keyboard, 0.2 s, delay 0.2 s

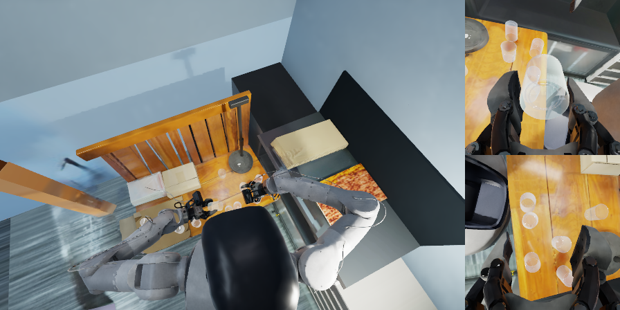R 60 1090 273, -69 72 -7, -30 -19 94, 75. L -107 1101 214, 89 30 34, 42 -27 -86, 51. Camera 1359, -1 91 42, 100 1 0

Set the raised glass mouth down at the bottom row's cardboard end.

R> d14 f25 w5 l5 L> a1 f27 s1 k3 q2 j8 x40
